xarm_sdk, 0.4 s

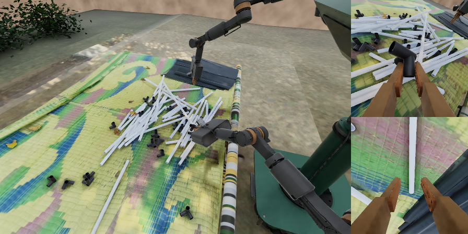R 565 -436 63, 9 4 -100, 42 -91 0, 27. L 440 76 109, 61 -58 -55, -60 -78 16, 13. Camera 366 661 668, 22 -73 -64, -96 -29 0
right.set_servo_cartesian([564.7, -435.9, 63.2, 179.9, -5.4, 25.0])
right.set_gripper_position(317)
left.set_servo_cartesian([440.0, 76.2, 108.9, 163.6, -55.2, -23.7])
left.set_gripper_position(158)

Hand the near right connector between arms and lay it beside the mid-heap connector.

right.set_servo_cartesian([564.7, -435.8, 63.2, 179.9, -5.3, 25.1])
right.set_gripper_position(307)
left.set_servo_cartesian([451.9, 252.1, 44.9, 193.5, -32.7, -45.9])
left.set_gripper_position(96)
